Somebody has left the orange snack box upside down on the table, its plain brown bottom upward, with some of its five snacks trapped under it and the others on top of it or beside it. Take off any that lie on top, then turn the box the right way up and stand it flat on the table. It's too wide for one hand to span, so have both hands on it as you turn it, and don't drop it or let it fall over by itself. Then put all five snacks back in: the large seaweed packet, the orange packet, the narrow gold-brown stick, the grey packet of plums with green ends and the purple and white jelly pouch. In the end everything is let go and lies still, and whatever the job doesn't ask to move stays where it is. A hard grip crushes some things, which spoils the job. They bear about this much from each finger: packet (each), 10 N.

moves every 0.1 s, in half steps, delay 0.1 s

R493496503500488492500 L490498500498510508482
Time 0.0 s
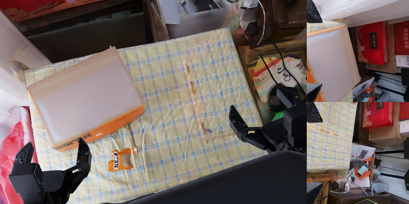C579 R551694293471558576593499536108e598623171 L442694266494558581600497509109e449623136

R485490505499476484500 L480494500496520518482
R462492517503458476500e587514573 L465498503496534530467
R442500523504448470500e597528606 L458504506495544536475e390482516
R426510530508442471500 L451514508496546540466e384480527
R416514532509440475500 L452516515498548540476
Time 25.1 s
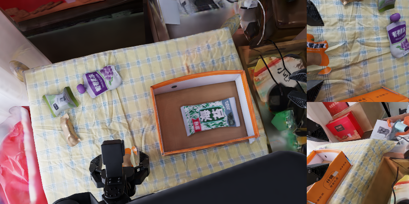C579 R575700297430559539517568429045e639598222 L473736257495586550600500509101e410641187

L502510498
L502506498
L503498495500500500488
L504490491500500500488
L504488493500500500482
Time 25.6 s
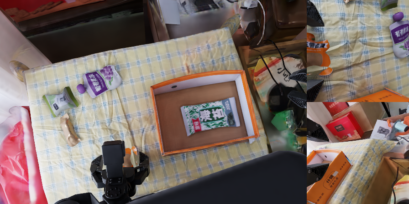C579 R575700297430559539517568429045e639598222 L474736256495586550600500509091e411642187

L501492494500500500487
L501496496500500500492
hold
L500484498
L500468498
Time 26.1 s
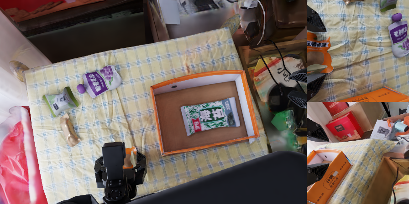C579 R575700297430559539517568429045e639598222 L474734256495586550600501509083e410640187

L502446500
L502432502
L500440508
L501456506
L499478504e498496491
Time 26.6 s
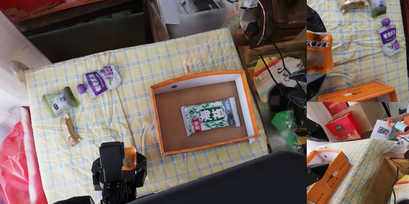C579 R575700297430559539517568429045e639598222 L474721255495586550600500509083e406637186

L499492504e502500490
hold
hold
L501498504
L501498504
L502500502
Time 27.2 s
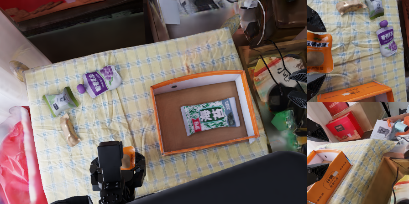C579 R575700297430559539517568429045e639598222 L474721255495586550600501509083e406637185

hold
hold
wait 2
L511474506498506500500
L524448513498512500500
L559436541500520500500
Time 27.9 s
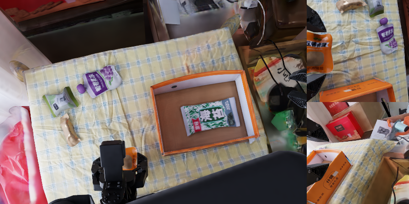C579 R575700297430559539517568429045e639598222 L477716256498587549600500505083e408639189

L589444555498528500500
L612456570500528498500
L611470574502526500500e589560576
L616488569502528500500e597552573
L615498567500526498500
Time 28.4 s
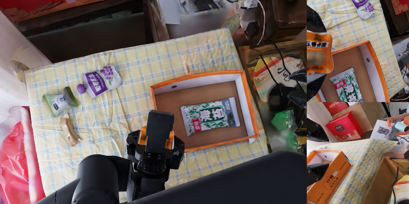C579 R575700297430559539517568429045e639598222 L506708271511588546597500477083e425649208

L613510566500526500500
L613516564502528500500
L608528559502530498500
L600538558504528501500e577492573
L576554546504526503500e559488559
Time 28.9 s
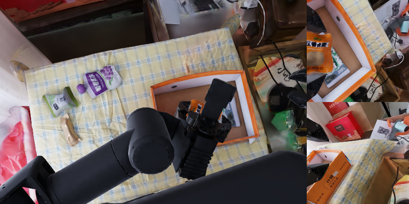C579 R575700297430559539517568429045e639598222 L534715286524587543589499454083e443652226

L561564531502526500500
L523570517504518503500
L505566505504512503500
L497554495500506502500
L496540497
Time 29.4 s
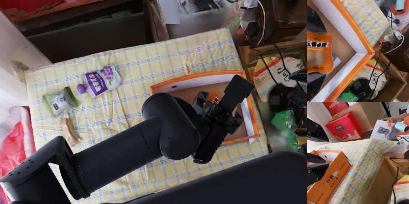C579 R575700297430559539517568429045e639598222 L539729289528587541583500444083e449650233

L500518502502502500513
L498508498502502500513
L500502500500500500511
L498502500500500500505
hold
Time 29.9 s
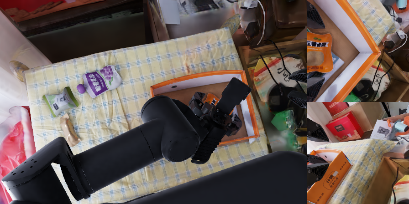C579 R575700297430559539517568429045e639598222 L540731289529586542582500443095e450650233

hold
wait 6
L498468502496494501500
L495436505494490501500
L466412515486472499500
L432406514475454501500
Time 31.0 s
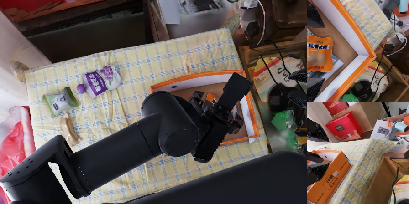C579 R575700297430559539517568429045e639598222 L536721289523589539587498451095e447650230

L398428511477446493500
L381452504484446487500
L363482490489448485490
L368488487492452480490e404498413
L363500482493456482482e404488411
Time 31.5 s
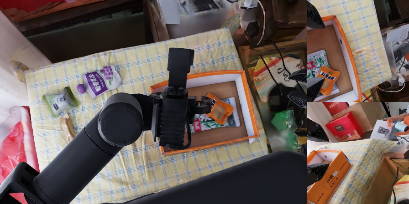C579 R575700297430559539517568429045e639598222 L507710289518592534598483496089e435652216

L361504481496460489487
L364510476497462495480
L364516474496464499485
L367522470499470506481
L365524470500474512487
